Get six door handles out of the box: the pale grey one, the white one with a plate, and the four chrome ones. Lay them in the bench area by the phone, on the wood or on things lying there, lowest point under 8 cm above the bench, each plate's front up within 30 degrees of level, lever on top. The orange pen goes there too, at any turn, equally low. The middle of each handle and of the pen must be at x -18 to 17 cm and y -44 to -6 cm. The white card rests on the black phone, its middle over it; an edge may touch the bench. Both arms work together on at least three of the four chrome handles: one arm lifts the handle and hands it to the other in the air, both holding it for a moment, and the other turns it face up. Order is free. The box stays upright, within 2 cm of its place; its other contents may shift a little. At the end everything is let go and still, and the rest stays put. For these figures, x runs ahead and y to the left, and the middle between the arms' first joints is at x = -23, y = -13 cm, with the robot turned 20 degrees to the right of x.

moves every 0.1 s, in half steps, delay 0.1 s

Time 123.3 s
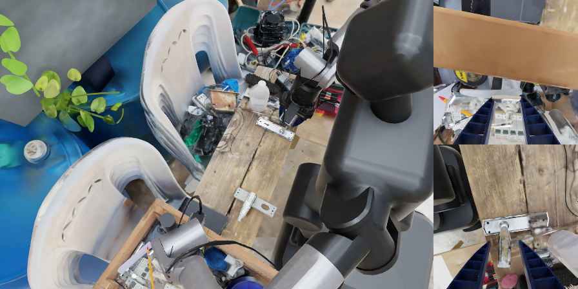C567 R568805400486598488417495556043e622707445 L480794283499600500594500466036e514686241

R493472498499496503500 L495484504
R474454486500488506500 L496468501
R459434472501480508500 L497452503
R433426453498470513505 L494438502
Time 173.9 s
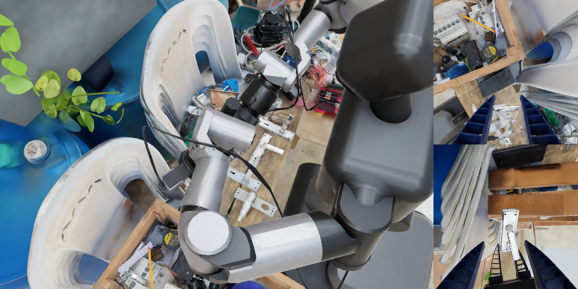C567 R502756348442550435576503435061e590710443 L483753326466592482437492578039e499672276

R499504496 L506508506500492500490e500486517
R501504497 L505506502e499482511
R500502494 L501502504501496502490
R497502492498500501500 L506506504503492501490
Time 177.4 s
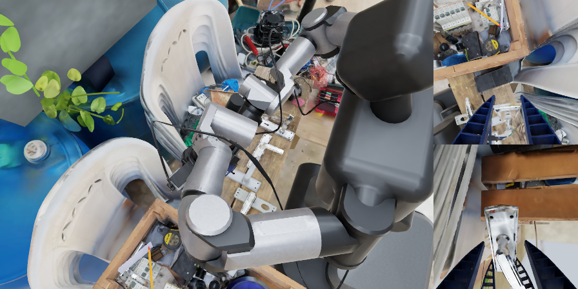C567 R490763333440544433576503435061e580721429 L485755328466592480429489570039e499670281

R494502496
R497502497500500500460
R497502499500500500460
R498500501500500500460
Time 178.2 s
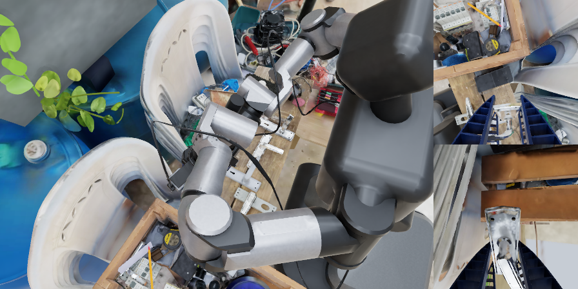C567 R490763333440544433576503435038e580721428 L485755328466592480429489570039e499670282

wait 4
L501500502500500500519
L501500502500500500519
L501500502500500500516
hold
hold
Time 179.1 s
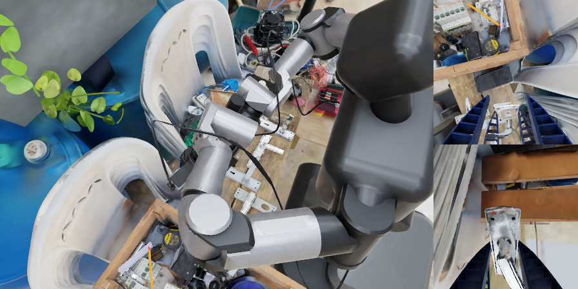C567 R490764333440544433576503435038e580721428 L485755328466592480429489570056e499670282

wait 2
L505486502
L510474505
L505460502502500499500
L501452496504502499500
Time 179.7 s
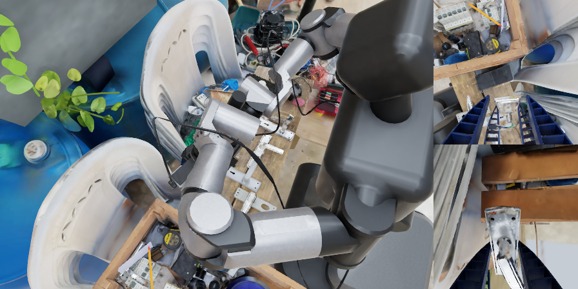C567 R490764333440544433576503435038e580721428 L487751329467592480429489570056e499667280

L484444478506502500487
L476440466509504501487e518452435
L461440454511504501476e526452415
L453442444511504501482
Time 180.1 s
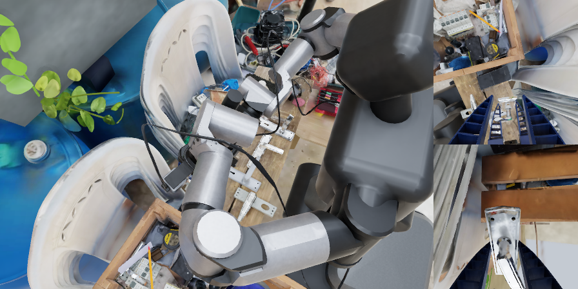C567 R490764333440544433576503435038e580721428 L483739323467593487432486572036e502660270

L457452447511502501483
L464458455511502501491
L481478475506502500495
L492494490
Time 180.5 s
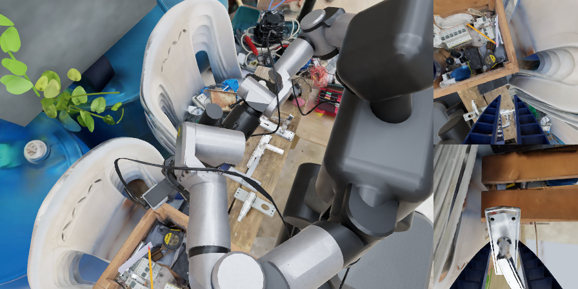C567 R490764333440544433576503435038e579721428 L475731314466594493433481571019e507656257

hold
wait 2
R506516506505498496490e497496503
R519560525519496487490e492490507
R538616557538496474490e489482510
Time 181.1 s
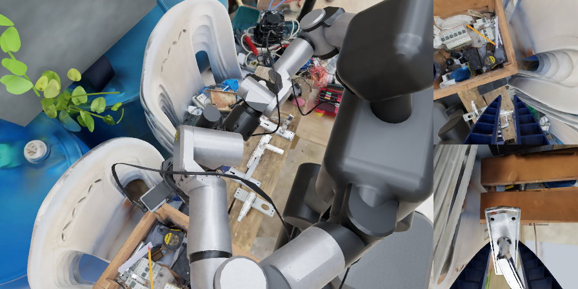C567 R491768334443550434577503436038e579720429 L475731314466594494433481572019e508656256

R561656591553494463490e484476514
R584666621561490456490e482472515
R598654650564490453490e481468517
R603628665560490454490e482468517
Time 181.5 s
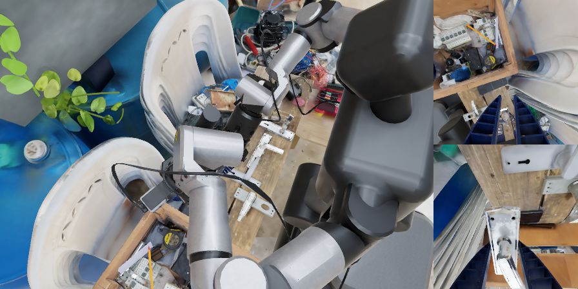C567 R509801357468586460582504443038e575715431 L475731314466594494433481572019e508656256

R597592659553490458490e486470515
R580558635543494466490e489476512
R548528585527496480490e494484508
R517510538510498492490e498492505
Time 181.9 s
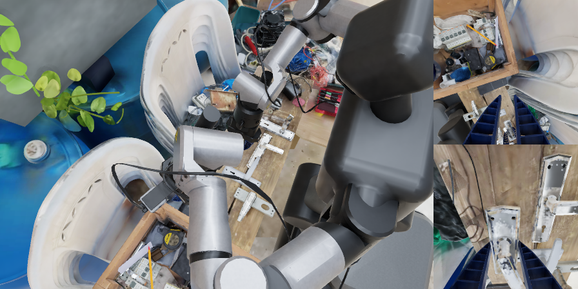C567 R525814382492599487586500448038e573711433 L475731314466594494433481572019e508656256

R504502511
R500502506
R499502504
R499502504
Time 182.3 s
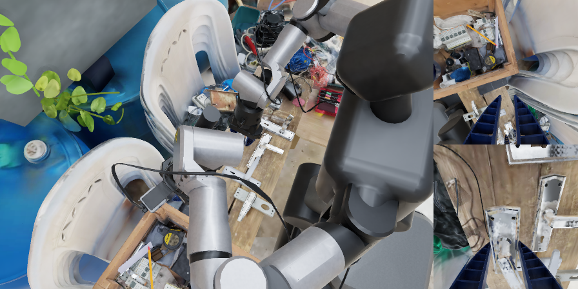C567 R525814384493599488586500449038e573710434 L475731314466594494433481572019e508656255

R499502504
R499502504
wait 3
L498506501502500499500e499502498
L488526502505500496500e500510494
L477552500510500492500e500522487
L465576491512500492500e500530481
L457594479514500491500e502536476
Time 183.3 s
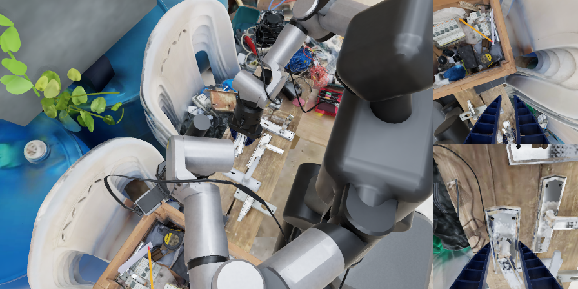C567 R525814384493599488586500448038e573710434 L471740315470595501434478571019e508660253

L452606464514500493500e505540471
L449612443511500496500e508542468
L452614428508502499500e512540468
L459608417506502504500e515538470
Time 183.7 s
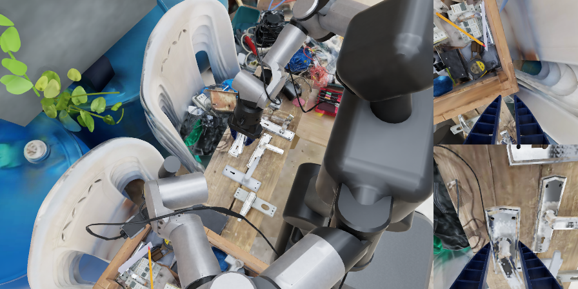C567 R525814384493599488586500448038e573710434 L460761307472595512435472571019e510667247

L467596410502502506500e516532471
L479580414499504504500e515526476
L486560429499502504500e512518481
L495538453e507512489
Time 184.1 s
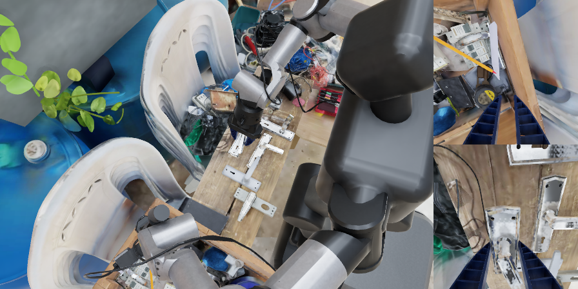C567 R525814384493599488586500448038e573710434 L454777292468594515439468572019e512673243

L499516479e503506497
L501504496
hold
hold
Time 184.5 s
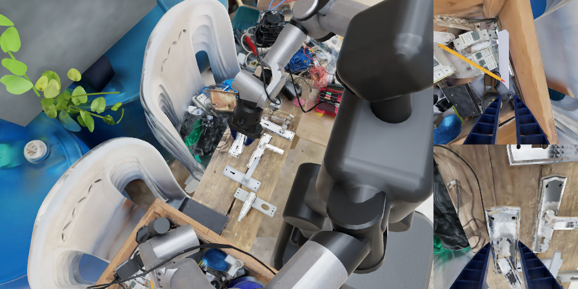C567 R525814384493599488586500448038e573710434 L454779289468594514439468572019e513674242

hold
R500504500 L496510499498502501500
R500508500 L491522499497502503500
R501508497 L492524501
R501508496 L496526499
R499508498 L491526499498500501500
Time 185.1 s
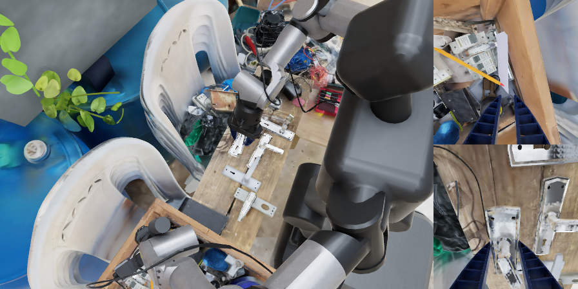C567 R525816384493599488586500448038e573711433 L452783289466593513440468573019e511676243

R501510497 L491530499496502501500
R501508497 L494524500
R501510497 L496524499
R501512497 L492526501
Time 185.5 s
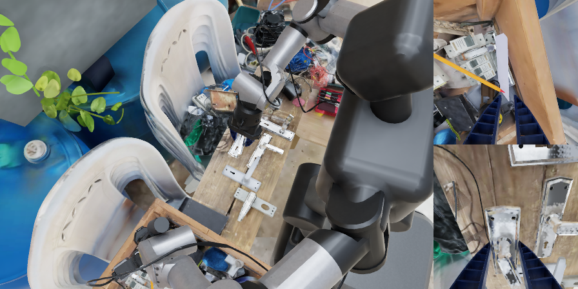C567 R525818384493599488586500448038e573712433 L450788289466593512440468574019e510680246

R501512497 L492530501498502501500
R501508497 L496522499
R501510497 L496522499
R501516496 L492526501
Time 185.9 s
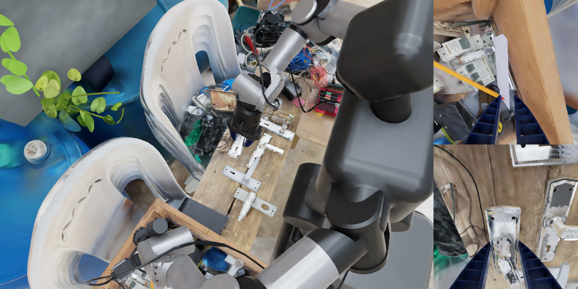C567 R525820384493599488586500448038e573713432 L449792289465593512441468574019e509683248

R501512497 L496520501
R501508497 L497516499
R501510497 L496516499
R501508497500500500516 L500512500498500501482
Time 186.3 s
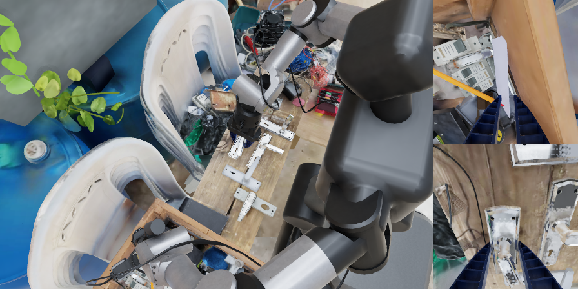C567 R525822384493599488586500448038e573714431 L447796290465593512441468574019e508685250

R501502497500500500516 L503506501498500501482
R501500496500500500514 L503502501500500500494
L504504501
R501500496 L504504501
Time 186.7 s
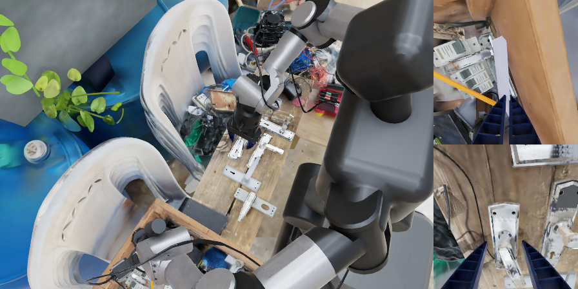C567 R525822384493599488586500448053e573714431 L447796290464593511441468574005e508685250

L503504501
L503504501
R502484499 L506494498
R504468501 L508484493
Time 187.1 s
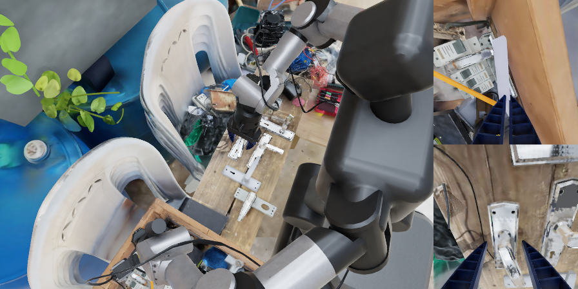C567 R526822384493599488586500448053e573713432 L448795290465593512441468574004e508684249

R501444504 L509468489
R501430502 L507458485
R501414502 L510442486
R503406503497500503500 L510430486
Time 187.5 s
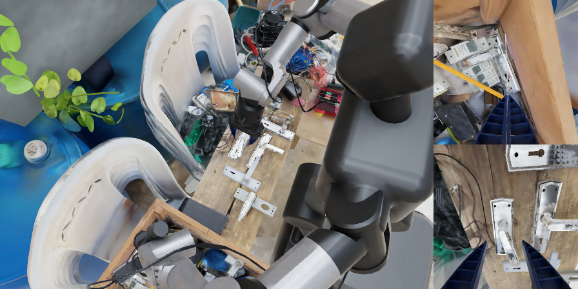C567 R527809385494599488585499448053e575707437 L451788286465593511441469574001e511679244

R514402510493500504500 L513418489
R526404514489502506500 L518414490
R544410525486504509500 L516408497
R557416529480504511500 L513406502
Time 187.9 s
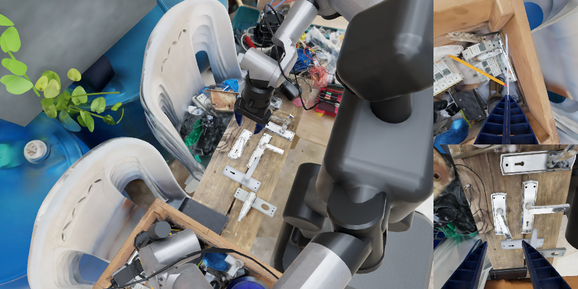C567 R532790388489598481585500447053e584694447 L454771284465593511441469574000e517669238

R567428536480504509500 L512410504
R565434537480504509500 L512416504
R560444532482504508500 L510430503
R550454529486504507500 L508440504
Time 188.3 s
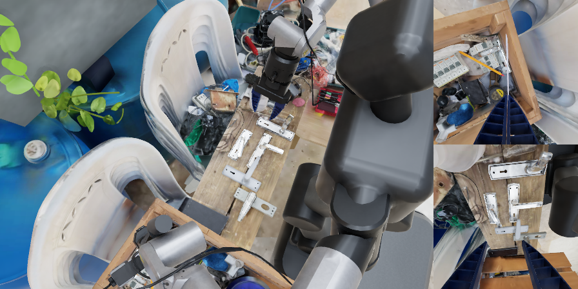C567 R544776394482593467584497445053e602680455 L457755284465593511441469574001e522662234

R529476516492504503500 L505466502
R509494508 L499486503
hold
hold
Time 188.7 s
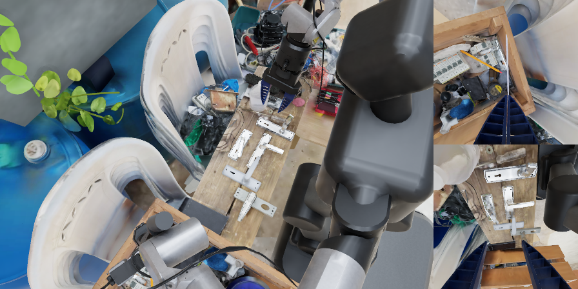C567 R548773396480591464583496444053e609673456 L458750284465593512441468574001e523661234

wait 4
L508504510499502498500e493502504
L530514538495508491500e479508518
L562526576492516482500e457518536
L589530605487524475500e442526554
L610528612482530472500e435532569
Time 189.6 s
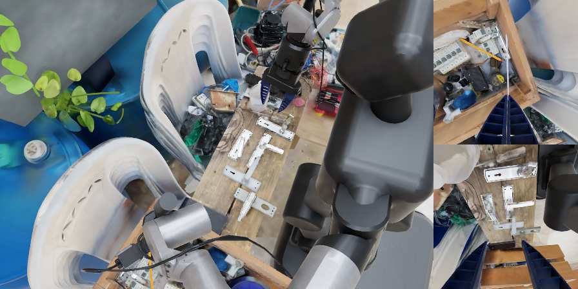C567 R548773396480591464583496444053e609673456 L469755297477597508445480581001e516663240

L625520607479536476500e435534581
L629508593476538479500e440536590
L623500576475538483500e448536596
L609492558478536491500e460534592
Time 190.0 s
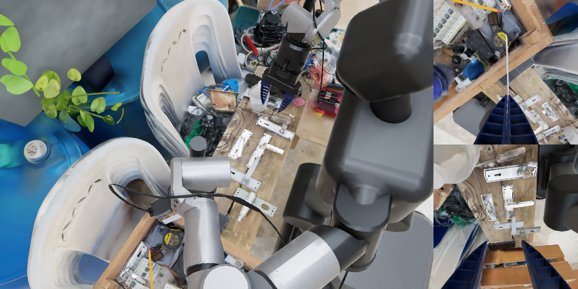C567 R548773396480591464583496444053e609673456 L494757315493600494466504594001e505670257

L588486540479532494500e471530582
L564486527484526497500e482522565
L537492517492516501500e490512539
L515496506498506501500e497504516
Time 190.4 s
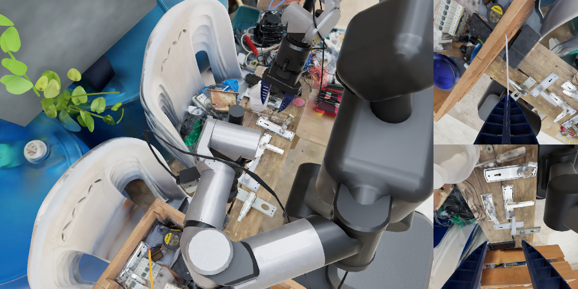C567 R548773396480591464583496444053e609673456 L508755321493598483484515597001e500675270

hold
hold
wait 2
L501510502497502499500e499504509
L503534508494506494500e496516527
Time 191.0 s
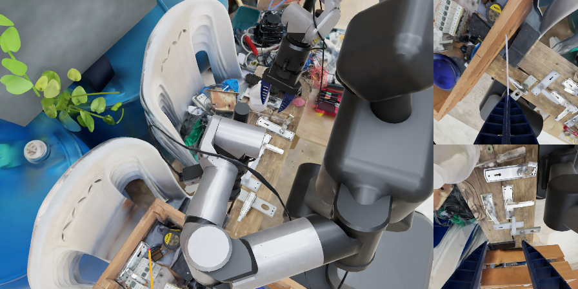C567 R548773396480591464583496444053e609673456 L508755321493598483485516598001e499677273

L504566511486512490500e493532549
L504596507479518488500e494546570
L504618501475524489500e501556582
L501628489470528493500e510562590
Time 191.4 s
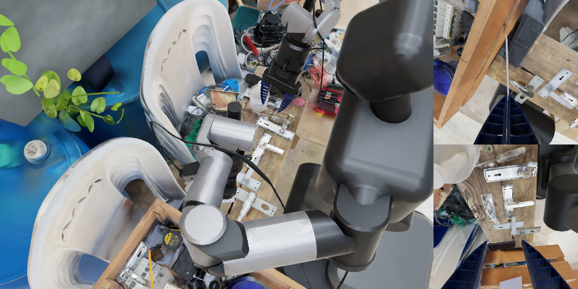C567 R548773396480591464583496444053e609673456 L509773323497596472499528596001e499684284

L493628479467534496500e518564595
L483618476468538500500e527560590
L473600476472538505500e532554582
L469578479475534507500e534546569
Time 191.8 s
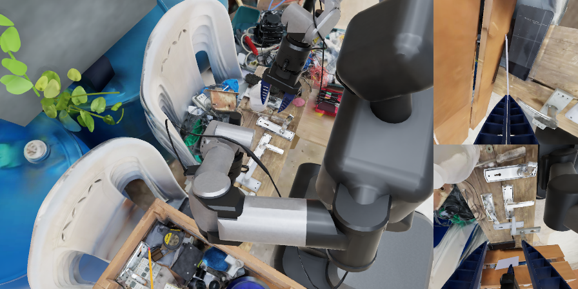C567 R548773396480591464583496444053e609673456 L505796320488588454523548585001e503695301

L471554484481528506500e528534552
L479530494489518506500e519520531
L490512497495508504500e508508512
L497504499
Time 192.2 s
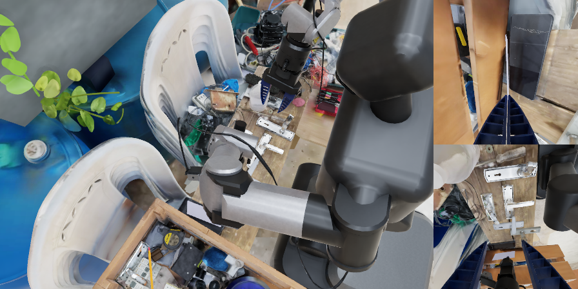C567 R548773396480591464583496444053e609673456 L501803318478583449533556576001e507700309

hold
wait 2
L499508496
L498514494
L497520492
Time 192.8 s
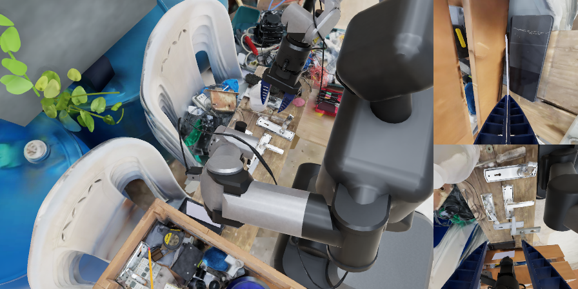C567 R548773396480591464583496444053e609673456 L501805318478583449533556576001e508702309

L497524492e507538477
L497526492e509546471
L503526490
L500520494
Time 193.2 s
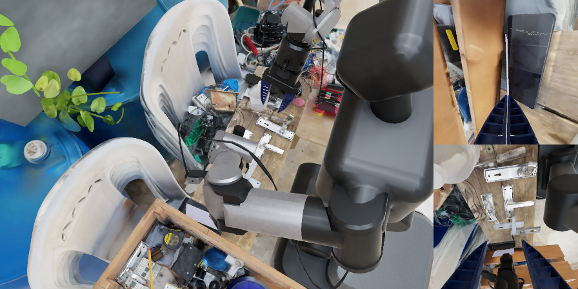C567 R548773396480591464583496444053e609673456 L500809316477583448533556576001e510708306

L499518496
L499512498500500500514e508522487
L499504498500500500512e506518485
L504502499501498497508
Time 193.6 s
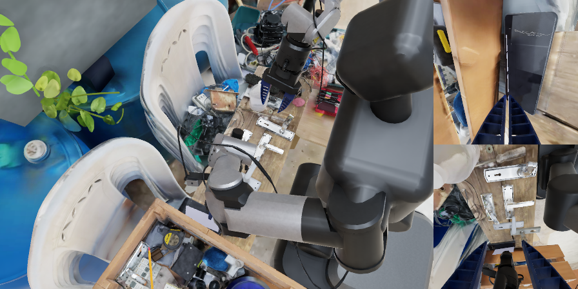C567 R548773396480591464583496444053e609673456 L500812316477583448533556576012e511710305

hold
hold
hold
L504506505
L506512511504498499500
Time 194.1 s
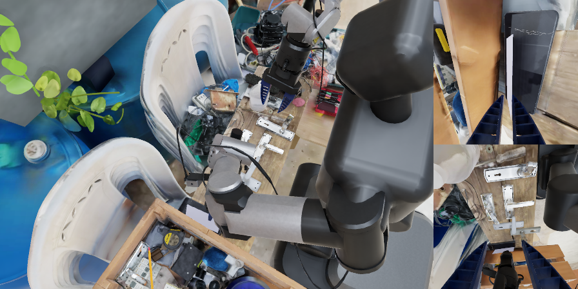C567 R548773396480591464583496444053e609673456 L500812316478583448533556576012e511711304

L508518518508500497500
L509518520509500497500
L507512514e509518490
L506510517506500498500e509518489
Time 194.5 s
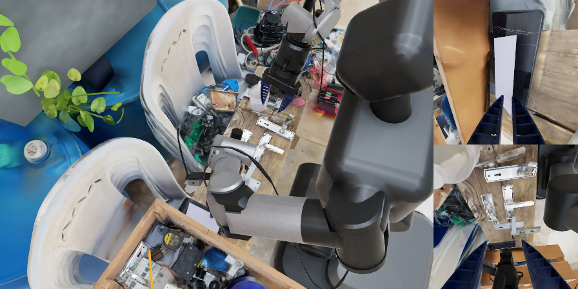C567 R548773396480591464583496444053e609673456 L501815319479586453534552579012e512713304

L511514520509498495500
L508512518509500497500
L509504520511500496500
L510496524514500493500
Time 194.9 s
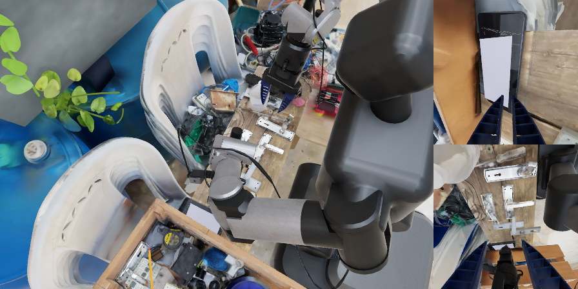C567 R548773396480591464583496444053e609673456 L503817323482589458535545582012e512714301

L508494523513500494500
L506474523517500494500
L510454528523500492500
L503426520526500491500
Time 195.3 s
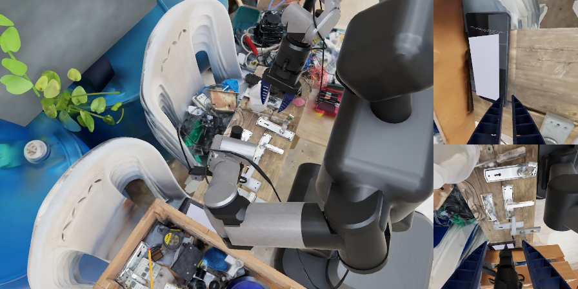C567 R548773396480591464583496444053e609673456 L505812328487595470538533587012e508710295

L501410515526502489500
L487398500521508493500
L485396494520514497500
L475398483515522501506
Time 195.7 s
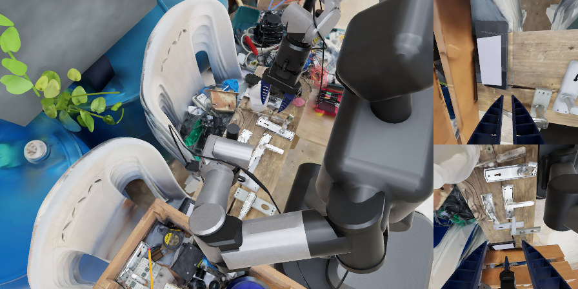C567 R548773396480591464583496444053e609673456 L505793328492599486544516588012e502697280

L471404476512530504506
L463408472511534507508
L459412467510536509505
L447416461508534510500
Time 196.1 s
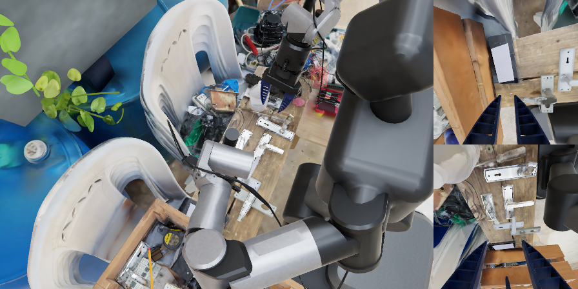C567 R548773396480591464583496444053e609673456 L498775322486599496564512576022e502683265

L442420454506534511500
L431426447505532513500
L426430445505532513500
L426434445506530511500
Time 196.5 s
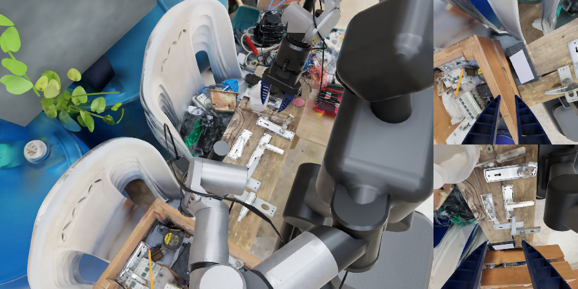C567 R548773396480591464583496444053e609673456 L485760312479598504581515556022e508670249

L426436445506528511500
L437446452504522511500
L447454461503518509500
L472476480501510504500
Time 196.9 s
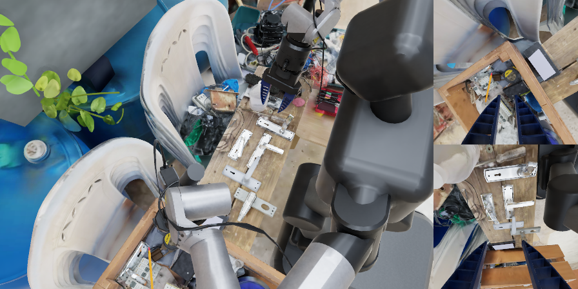C567 R548773396480591464583496444053e609673456 L473749302474596511590519540022e516663239

L487490494
hold
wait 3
L494506500503502501500e499504498
L482528498503506501500e499514498
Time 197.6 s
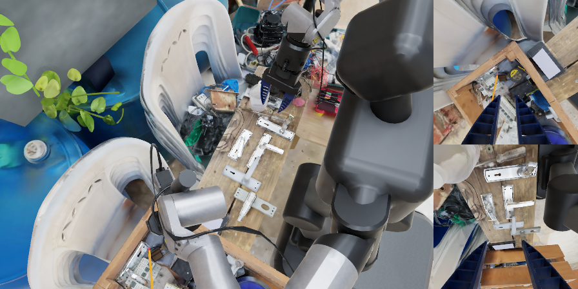C567 R548773396480591464583496444053e609673456 L471748302473596512590520539022e518663238

L467556490505510502500e495528498
L457582481506514504500e496542495
L453600461502516506500e499552492
L460612446500516506500e502556489
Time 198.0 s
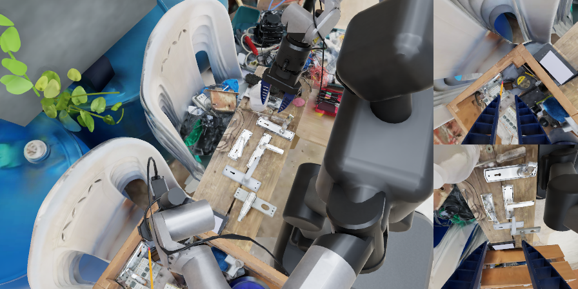C567 R548773396480591464583496444053e609673456 L462762298471594518593523530022e518670237

L471612434499516509500e510556486
L484604429496514508500e514550485
L495584436496512506500e513540487
L500552458495508504500e510524492
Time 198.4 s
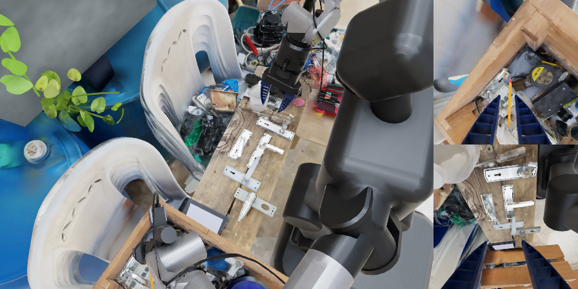C567 R548773396480591464583496444053e609673456 L457782286467592521594529518022e519679235

L502522480e505510496
hold
hold
hold
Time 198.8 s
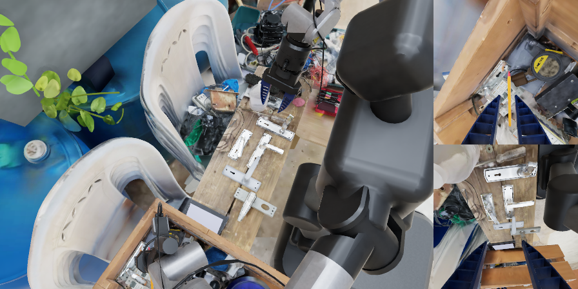C567 R548773396480591464583496444053e609673456 L457785283467592520594530517022e520682234

hold
L497512503
L493522504
L495522504
L496524501502500499500
L494528502
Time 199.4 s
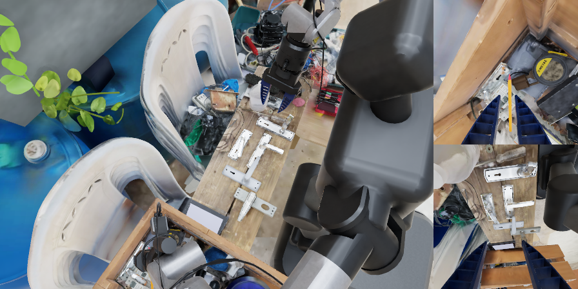C567 R548773396480591464583496444053e609673456 L455788285466592521594531517022e519685236

L494532502
L497522503
L497522503
L494526502500502500500
